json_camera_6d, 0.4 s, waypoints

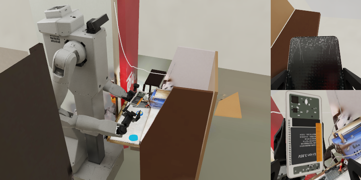R -7 138 1913, 44 -74 51, 82 56 10, 89. L 26 47 1940, 42 -5 -90, -88 -27 -40, 73. Camera 1370, 0 -83 -56
{"right": {"position": [-0.007, 0.138, 1.913], "rotation": [0.357, -0.374, -0.856, 0.822, 0.561, 0.097], "gripper": 0.089}, "left": {"position": [0.026, 0.047, 1.940], "rotation": [0.224, -0.962, 0.157, -0.877, -0.269, -0.398], "gripper": 0.073}}

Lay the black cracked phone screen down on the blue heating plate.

{"right": {"position": [0.019, 0.090, 1.922], "rotation": [0.408, -0.243, -0.880, 0.861, 0.423, 0.283], "gripper": 0.090}, "left": {"position": [0.053, 0.011, 1.936], "rotation": [0.266, -0.874, 0.407, -0.861, -0.406, -0.307], "gripper": 0.056}}
